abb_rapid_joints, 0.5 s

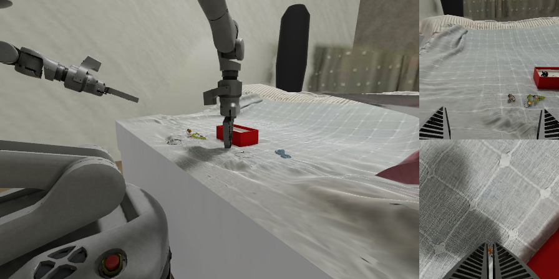R joints 44 -3 -140 -47 38 5 59, 591 -75 14, 0 0 -100, 81 59 0, 7. L joints 127 -3 -9 -162 -4 17 -5, 337 273 180, 92 2 -38, 1 -100 -4, 119. Camera 119 -655 221, 54 81 -24, 83 -56 0
T_ROB_R: MoveAbsJ [43.8,-2.9,-139.8,-46.9,38.2,4.7,59.2], vmax, fine, tool0;
T_ROB_R: g_MoveTo 6.7;
T_ROB_L: MoveAbsJ [127.2,-3.4,-9.2,-162.4,-4.4,17.2,-5.1], vmax, fine, tool0;
T_ROB_L: g_MoveTo 119.1;

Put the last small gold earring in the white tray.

T_ROB_R: MoveAbsJ [47.8,-4.3,-139.7,-51.8,39.1,3.2,59.6], vmax, fine, tool0;
T_ROB_R: g_MoveTo 4.2;
